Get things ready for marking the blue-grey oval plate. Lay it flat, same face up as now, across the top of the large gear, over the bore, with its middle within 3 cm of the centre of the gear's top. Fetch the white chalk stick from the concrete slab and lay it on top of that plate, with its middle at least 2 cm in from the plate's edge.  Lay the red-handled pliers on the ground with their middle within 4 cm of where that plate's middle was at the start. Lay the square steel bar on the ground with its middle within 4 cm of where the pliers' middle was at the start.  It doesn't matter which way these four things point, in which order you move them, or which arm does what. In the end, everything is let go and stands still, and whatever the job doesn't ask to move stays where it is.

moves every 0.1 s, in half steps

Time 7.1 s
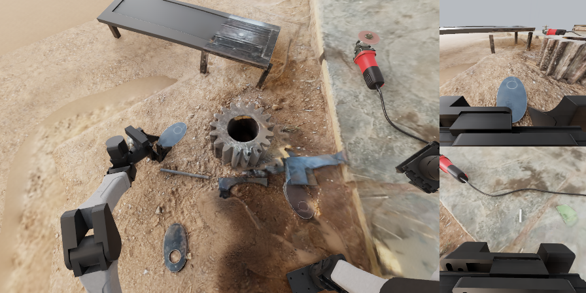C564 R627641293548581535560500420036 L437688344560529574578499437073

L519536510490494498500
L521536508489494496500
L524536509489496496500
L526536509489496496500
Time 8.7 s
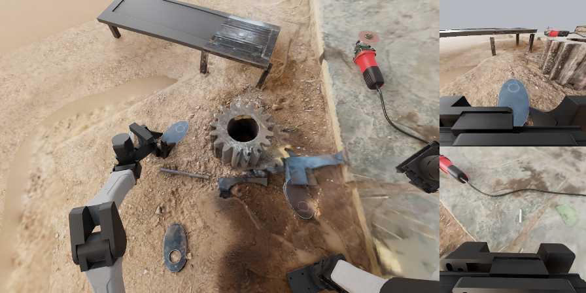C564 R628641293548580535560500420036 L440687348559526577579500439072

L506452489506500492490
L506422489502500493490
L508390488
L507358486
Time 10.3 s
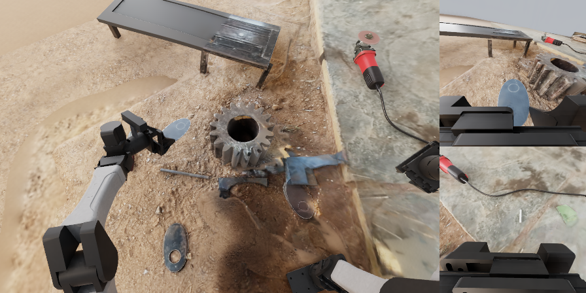C564 R628641293548580535560500420036 L445666340560535572579486441072

L491356511533500508490
L491338502532500509490
L491344502529500509490
L491342505532502509490
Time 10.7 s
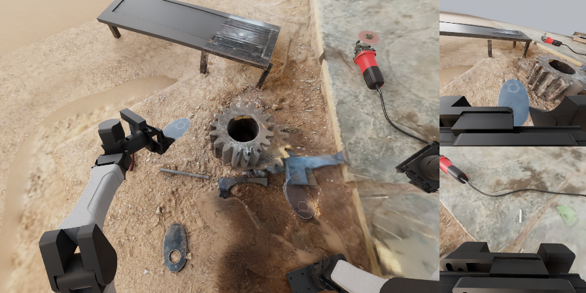C564 R628641293548580535560500420036 L445664339560536571580485441072

L491348511538502510490
L494334502535502509490
L493344501532502509490
L494350502532502509490
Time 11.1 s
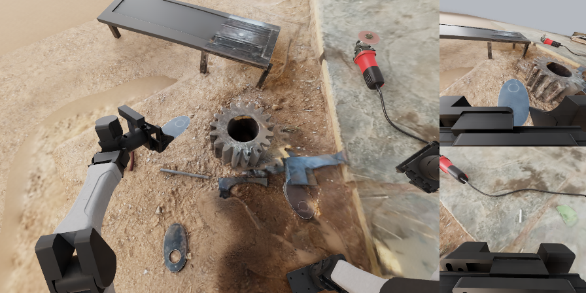C564 R628641293548580535560500420036 L446659339560537571579485441072

L491356505535502509490
L494340500535502509490
L492346499535500509490
L493348501535500509490
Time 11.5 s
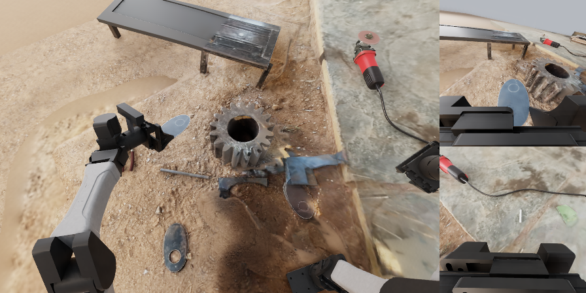C564 R628641293548580535560500420036 L446657338560538571579485441072

L493352504538500510490
L491362505536502508490
L490370506535502509490
L490372506533502508490
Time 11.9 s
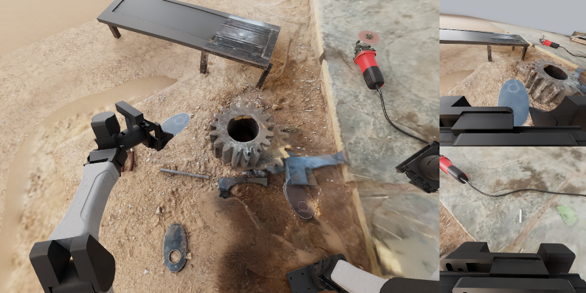C564 R628641293548580535560500420036 L446653338560537572579487441072

L491376505533502508490
L491392502528500505490
L496422501521500503490
L498460504513500502490
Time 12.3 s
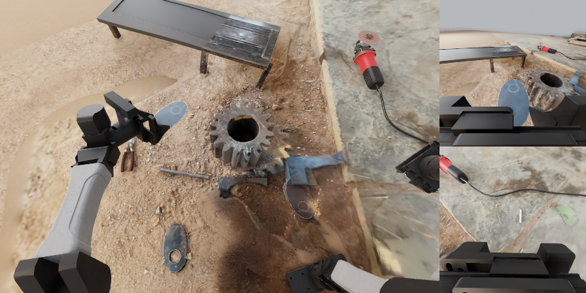C564 R628641293548580535560500420036 L446638339559529575579497439072

L500494506
L500518503
L498522501
L500522503
L500522503
L501522502
L500522503
L500520503
L498520501
L498520501
L525516502
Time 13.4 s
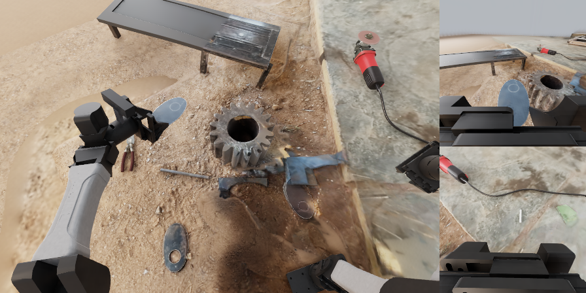C564 R628641293548580535560500420036 L446636339559527576579499439072

L548512500
L568504499
L591498498499500498490
L585494497
